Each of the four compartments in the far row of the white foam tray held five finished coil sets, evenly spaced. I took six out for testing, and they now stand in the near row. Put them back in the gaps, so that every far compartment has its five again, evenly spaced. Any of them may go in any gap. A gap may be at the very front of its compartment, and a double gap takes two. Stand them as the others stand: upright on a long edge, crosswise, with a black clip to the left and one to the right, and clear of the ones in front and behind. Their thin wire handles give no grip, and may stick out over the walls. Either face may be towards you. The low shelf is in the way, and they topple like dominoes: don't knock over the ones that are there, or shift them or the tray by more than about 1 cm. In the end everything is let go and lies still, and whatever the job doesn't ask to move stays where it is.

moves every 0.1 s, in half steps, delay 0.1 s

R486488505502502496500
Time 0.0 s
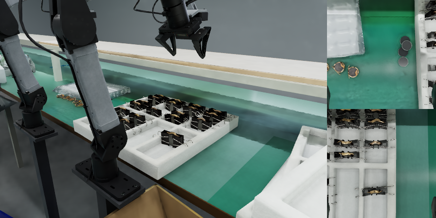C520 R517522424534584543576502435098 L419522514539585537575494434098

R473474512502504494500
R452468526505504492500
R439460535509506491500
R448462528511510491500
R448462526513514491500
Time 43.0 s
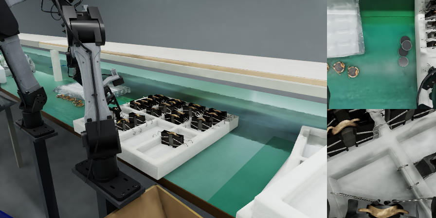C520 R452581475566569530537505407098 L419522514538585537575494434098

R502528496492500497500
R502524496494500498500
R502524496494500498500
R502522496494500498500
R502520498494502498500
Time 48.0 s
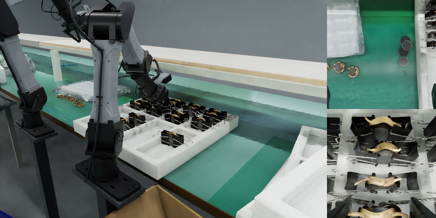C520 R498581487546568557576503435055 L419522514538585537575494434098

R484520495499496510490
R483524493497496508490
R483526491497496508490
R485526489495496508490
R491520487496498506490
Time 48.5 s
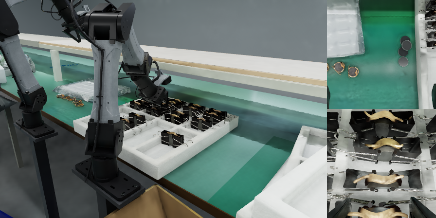C520 R497583486546569557576503435055 L419522514538585537575494434098

R497514488498500502490
R499512486498502500490
R499512486
R499508490
R497508492
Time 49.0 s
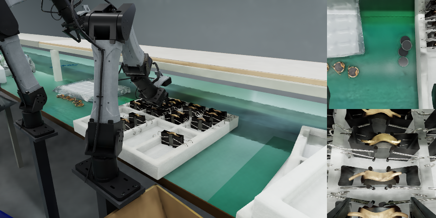C520 R498584485547569556575502434055 L419522514538585537575494434098

R497508492
R497508492
R495508492
R496506494
R496502498
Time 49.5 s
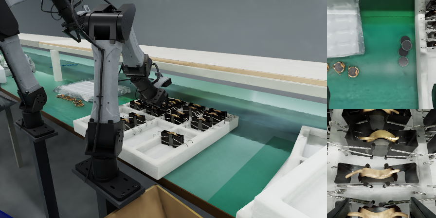C520 R498585484547569555575502434055 L419522514538585537575494434098

hold
hold
R496500500500500502540
R496500500500498502540
R498498500500498500526
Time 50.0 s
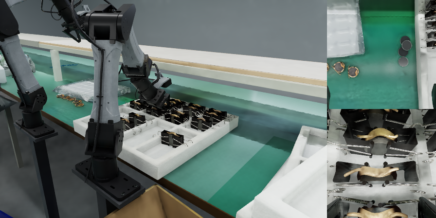C520 R498585484547569555575502434083 L419522514538585537575494434098

R498500500500498500505
R498498502
R498496502
R498496502
R498496502
R495456508506498500500
R493416513512498499500
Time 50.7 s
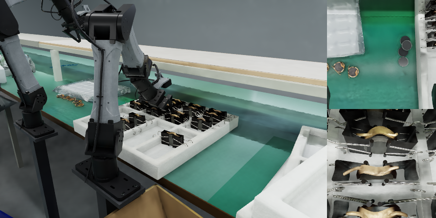C520 R497585484547570554575502434097 L419522514538585537575494434098

R486388505514500497500
R478374500516500497500
R470414476512502497500
R467454457506504496500
R467490439500506496500
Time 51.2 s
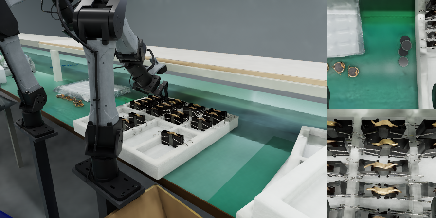C520 R492570481545567559577505436097 L419522514538585537575494434098

R465506435501508492500
R464500443509510491500
R468496449511512491500
R476496454511514491500
R484502455507514491500
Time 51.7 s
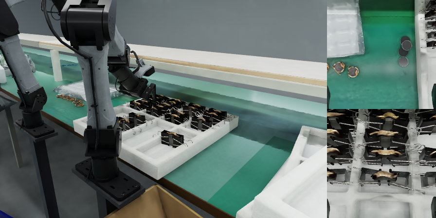C520 R481570469545565561578504437097 L419522514538585537575494434098

R486508455503512490500
R491506459503512492500
R493506463503512492500
R496504470502512494500
R496504474502510494500
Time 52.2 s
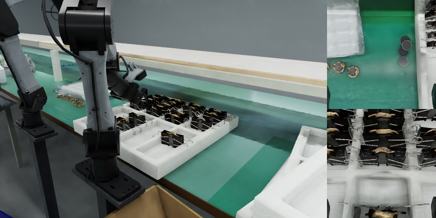C520 R475572461548563561577503436097 L419522514538585537575494434098

R503500482502510494500
R503500482502508494500
R503502482500508494500
R505502484500508494500
R505502486500508496500
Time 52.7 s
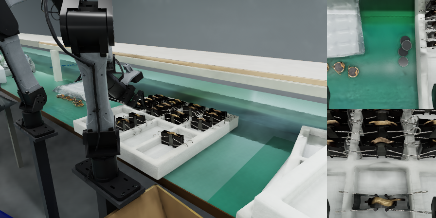C520 R473573459549562561576504435097 L419522514538585537575494434098

R505502484500508496500
R505504490500506494500
R506508496500506494500
R508506499500506494500
R510504497498506494500
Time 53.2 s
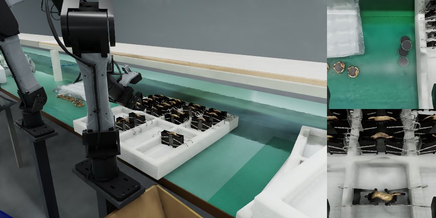C520 R472574458549562561576504435097 L419522514538585537575494434098

R510506497498506494500
R510506497498506494500
R510506497496506494500
R510506497496506494500
R508504497498504496500
R504500498
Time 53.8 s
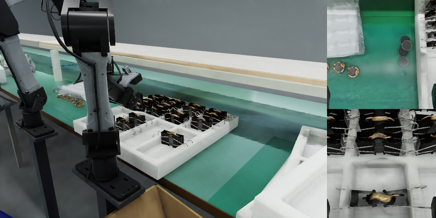C520 R473575458551561560575502434097 L419522514538585537575494434098

hold
hold
hold
hold
R506516506496498502500
R511530513494494504500
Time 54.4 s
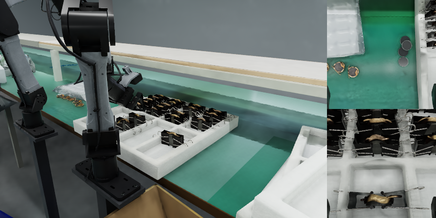C520 R473575458552561560574502433098 L419522514538585537575494434098

R521532514494498500500
R527532508494504496500
R520520504496502496500
R516520501498506500500
R516518501502508502500
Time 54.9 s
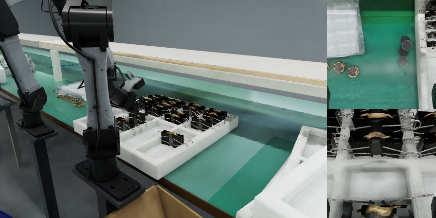C520 R475580460553561558574500433098 L419522514538585537575494434098

R516516501502508502500
R510514499502504502500
R504512500
R500514502502500500500
R498512502
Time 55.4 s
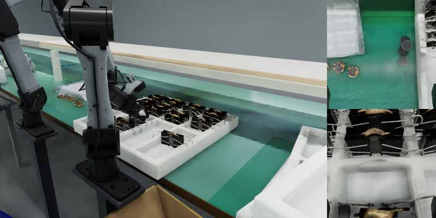C520 R475583461554561558573501431098 L419522514538585537575494434098

R502512498
R502512500
R502510500
R502506500
hold
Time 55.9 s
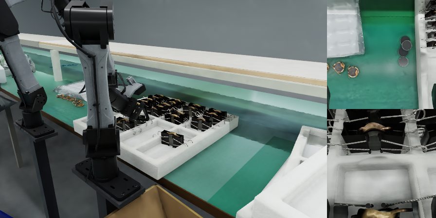C520 R476585460554561558573501431098 L419522514538585537575494434098

hold
hold
R500502500500500502460
R502502500500500502460
R500502500500500502470
R500502500500500502487
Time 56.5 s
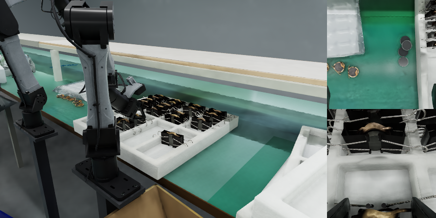C520 R476585461554561558573502431057 L419522514538585537575494434098

R500502500500500502490
R500502500500500502491
R498502500500500500491
R497464510506498502490
R496424522512500503490
R512392523510496503490
R528366532514492505490
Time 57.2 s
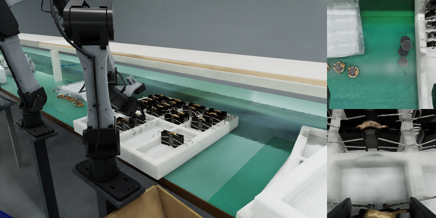C520 R476581460554563557573500431055 L419522514538585537575494434098

R556394529516492497490
R570434522517488491490
R571468512509488487490
R572496504501486484490
R573504510503484482490
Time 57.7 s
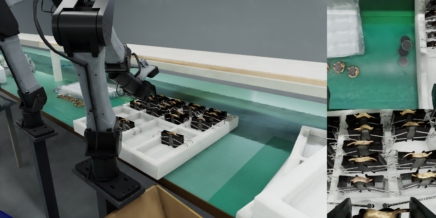C520 R491569464556554563572506431055 L419522514538585537575494434098

R557504511501486484490
R552508508497486484490
R555502512503486484490
R561498513505488484490
R555502512503488486490
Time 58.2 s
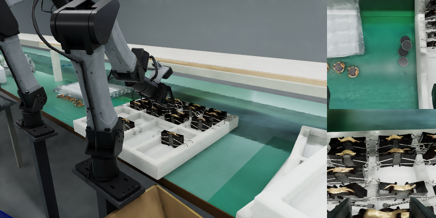C520 R504569466559544568574504433055 L419522514538585537575494434098

R550484526505486488490
R549462540511488487490
R543460542511488489490
R539458543511490491490
R531472533507492493490
